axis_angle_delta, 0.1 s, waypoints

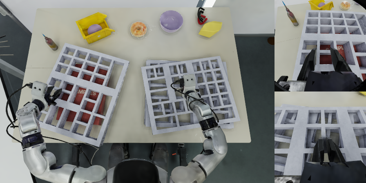R 420 -216 58, 75 13 -65, 17 -99 -1, 8. L 353 372 149, 75 -26 -61, -31 -95 2, 34. Camera 149 2 880, 26 1 -97, 1 -100 -1

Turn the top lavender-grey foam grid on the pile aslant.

right position: -1.0 1.3 0.7; rotation: 0.01 -0.08 1.00 15.0; gripper: 0.0
left position: 2.6 -4.4 -0.3; rotation: 0.39 0.68 0.62 1.6; gripper: 3.5
